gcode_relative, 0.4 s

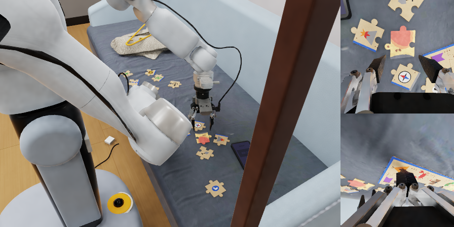R 397 84 11, 42 22 -88, -47 89 -1, 0. L 530 47 26, -8 -24 -97, -95 32 0, 65. Camera 81 -682 823, 30 70 -64, 92 -40 -1

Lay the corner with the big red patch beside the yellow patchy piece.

T2 G91 G1 X-0.2 Y0.1 Z-2.6 A0.0 B0.0 C0.0 S66.1
